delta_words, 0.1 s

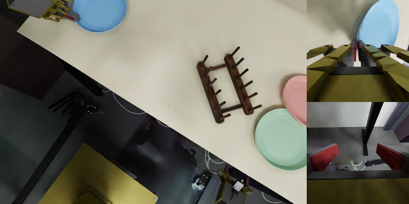R 365 992 -100, 46 66 59, 82 -4 -58, 83. L -278 691 451, 49 85 18, 80 -52 29, 4. Camera 717, 0 98 20, 100 0 0

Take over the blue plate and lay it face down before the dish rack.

R left 4 up 2 away 3 tipaway 1 tipleft 1 L left 1 up 4 tipaway 0 close 4
